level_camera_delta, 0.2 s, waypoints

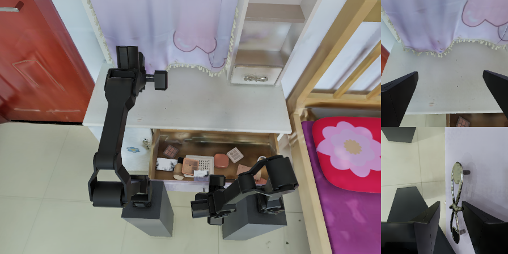R 104 961 235, -4 90 43, 5 -43 90, 27. L -162 596 554, 2 63 77, 100 1 -4, 86. Camera 876, 1 86 51, 100 -1 0

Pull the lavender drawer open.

R499494497499500500499 L501503497500500500501
